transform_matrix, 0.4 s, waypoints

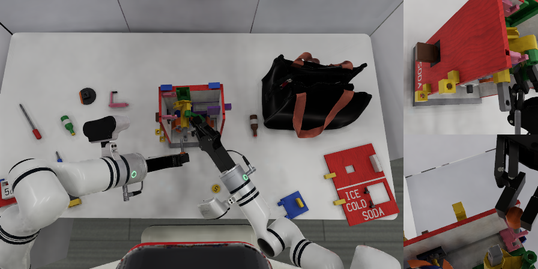R 356 2 184, 82 55 12, 6 -29 96, 10. L 270 39 188, 27 -58 -77, -6 -81 59, 11. Camera 147 -11 866, 25 0 -97, -1 -100 0
right matrix: -0.564 0.056 0.824 0.356 0.781 -0.289 0.554 0.002 0.269 0.956 0.119 0.184; gripper: 0.010
left matrix: 0.962 -0.061 0.267 0.270 0.111 -0.806 -0.581 0.039 0.251 0.589 -0.768 0.188; gripper: 0.011

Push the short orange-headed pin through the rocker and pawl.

right matrix: -0.564 0.058 0.824 0.357 0.780 -0.290 0.554 0.002 0.271 0.955 0.119 0.184; gripper: 0.000
left matrix: 0.987 -0.016 0.159 0.291 0.042 -0.935 -0.351 0.029 0.154 0.353 -0.923 0.203; gripper: 0.000
